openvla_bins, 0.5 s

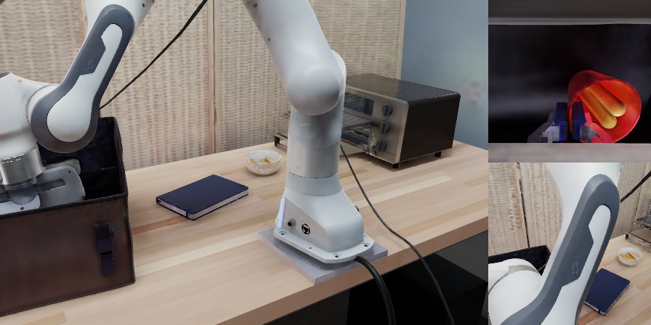R -389 140 880, 11 93 35, 91 -24 34, 4. Camera 549, 0 -93 -36

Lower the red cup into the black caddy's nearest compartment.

128 133 130 128 129 127 0
